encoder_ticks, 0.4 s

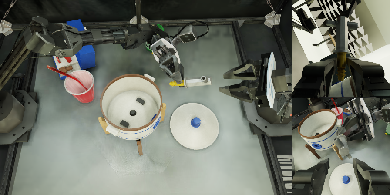R joints 47 -49 48 -49 69 -93, -30 -223 268, 19 77 -61, 89 -40 -23, 43. L joints 22 51 -32 -96 94 46, 5 -117 215, -92 -37 13, -5 45 89, 16. Camera -317 -14 778, 44 -1 -90, -3 -100 0
2578,1489,2593,1490,2829,994,43,2293,2631,1680,959,3119,2572,16

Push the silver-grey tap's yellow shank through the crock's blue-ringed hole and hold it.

2609,1464,2635,1419,2836,905,42,2293,2633,1676,956,3120,2575,0
